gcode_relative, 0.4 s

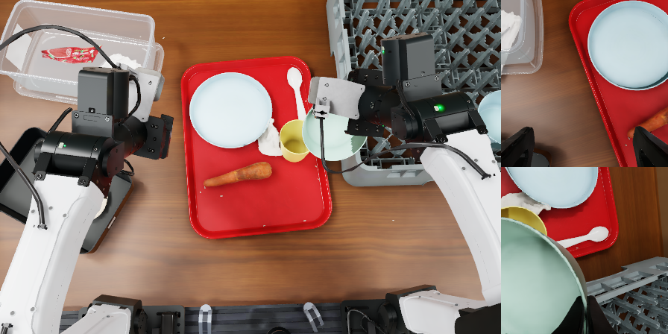R 369 -141 227, 50 32 -80, 86 -15 48, 4. L 334 190 220, 53 -15 -83, -27 -96 0, 66. Camera 43 32 891, 30 -2 -95, -3 -100 1

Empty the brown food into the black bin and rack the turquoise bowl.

T1 G91 G1 X9.6 Y-40.8 Z-3.1 A1.6 B5.8 C-5.4 S0.1
T2 G91 G1 X-0.7 Y-45.6 Z-10.4 A0.2 B0.9 C-7.3 S66.5
